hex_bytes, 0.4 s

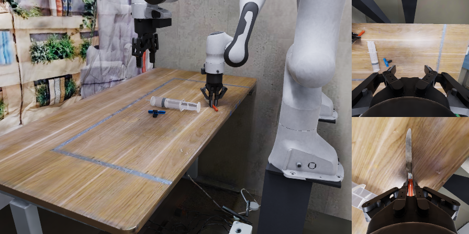R 179 502 1371, 0 100 0, 98 0 17, 12. L -106 241 1072, -1 100 -1, -41 -1 -91, 85. Camera 522, 0 39 92, 100 0 0

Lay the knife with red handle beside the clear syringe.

800800800800800800FF68278817B3800800800000
